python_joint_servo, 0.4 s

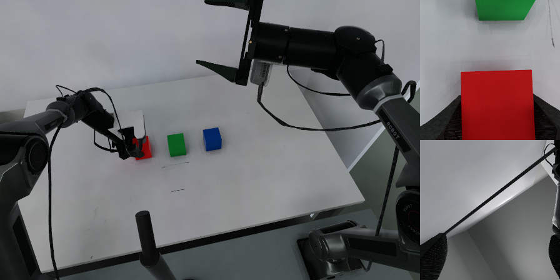R joints 2 74 -69 90 65 37, 288 -88 448, 41 91 3, -55 27 -79, 93. L joints -13 120 -82 -34 56 96, 388 113 36, 1 -41 -91, -100 -2 0, 56. Camera -107 -14 700, 58 -11 -81, -19 -98 -1
right.servo_j([0.040, 1.286, -1.196, 1.574, 1.128, 0.651])
right.gripper.move(0.093)
left.servo_j([-0.235, 2.097, -1.436, -0.588, 0.978, 1.674])
left.gripper.move(0.056)

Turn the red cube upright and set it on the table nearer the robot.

right.gripper.move(0.094)
left.servo_j([-0.231, 2.093, -1.428, -0.635, 0.973, 1.694])
left.gripper.move(0.001)
